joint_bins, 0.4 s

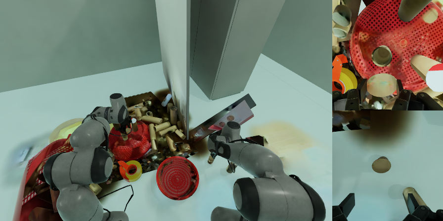R joints -22 -9 15 -148 2 139 -33, 431 -354 175, 0 -1 -100, 41 -91 1, 88. L joints 9 12 -9 -112 3 124 -72, 604 311 243, 3 1 -100, 94 -35 2, 53. Camera -78 8 1180, 69 1 -73, 0 -100 -1

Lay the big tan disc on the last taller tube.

126 128 130 128 129 128 127 255 129 128 126 128 129 128 128 40
